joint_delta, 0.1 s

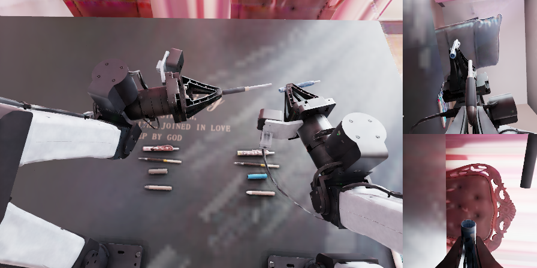R joints 4 81 13 60 -13 -92, 357 -168 145, 95 29 -14, 13 4 99, 9. L joints -15 101 34 66 63 -81, 322 -6 176, 22 -97 -1, -12 -4 99, 9. Camera 59 -11 557, 41 6 -91, 7 -100 -3

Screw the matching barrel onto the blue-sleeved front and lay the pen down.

R533465489546551517491 L500500500500500500491
